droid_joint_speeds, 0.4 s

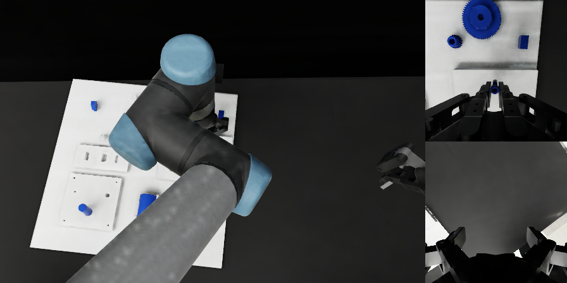R joints -203 -116 115 -90 -91 17, 337 -254 309, 1 -2 -100, -65 -76 1, 85. L joints -214 -69 108 -129 -90 -27, 536 47 67, 0 0 -100, -12 -99 0, 11. Camera 224 19 848, 36 -1 -93, -2 -100 0

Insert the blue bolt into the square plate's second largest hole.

[0.00, 0.00, 0.00, 0.00, 0.00, 0.00, 0.00, 0.35, -0.43, 0.61, -0.18, 0.00, 0.35, 1.00]
